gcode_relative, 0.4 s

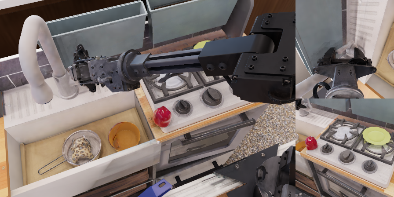R 383 255 80, 72 15 -68, -69 3 -73, 47. Camera -10 258 501, 52 -21 -83, -38 -93 0

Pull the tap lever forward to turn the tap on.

G91 G1 X-26.4 Y2.3 Z-28.4 A0.0 B5.3 C0.0 S29.9
